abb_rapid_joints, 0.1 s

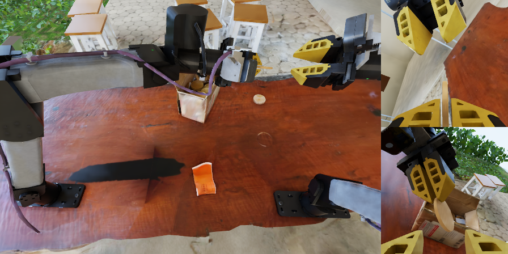R joints -10 61 63 -52 -76 -77, 232 -276 324, 31 93 -18, 87 -20 44, 31. L joints -61 124 111 3 25 59, 249 -195 300, 7 -99 -15, -58 8 -81, 4. Camera -91 -58 552, 55 4 -84, 4 -100 -2
T_ROB_R: MoveAbsJ [-9.7,61.3,62.8,-52.4,-76.4,-76.8], vmax, fine, tool0;
T_ROB_R: g_MoveTo 31.1;
T_ROB_L: MoveAbsJ [-61.2,123.9,111.3,3.3,24.6,59.2], vmax, fine, tool0;
T_ROB_L: g_MoveTo 4.4;

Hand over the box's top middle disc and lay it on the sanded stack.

T_ROB_R: MoveAbsJ [-11.0,61.8,61.9,-51.3,-77.9,-78.0], vmax, fine, tool0;
T_ROB_R: g_MoveTo 32.1;
T_ROB_L: MoveAbsJ [-61.6,124.2,112.5,4.9,26.1,59.1], vmax, fine, tool0;
T_ROB_L: g_MoveTo 1.3;
